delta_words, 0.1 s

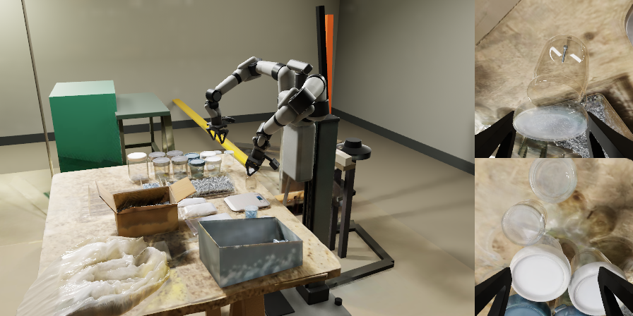R -102 677 2138, 6 100 7, 63 1 -78, 71. L 66 736 1839, -27 92 28, -34 18 -92, 55. Camera 831, 0 34 94, 100 0 0

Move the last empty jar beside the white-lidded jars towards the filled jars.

R left 5 down 3 away 14 ccw 2 open 4 L right 0 close 10
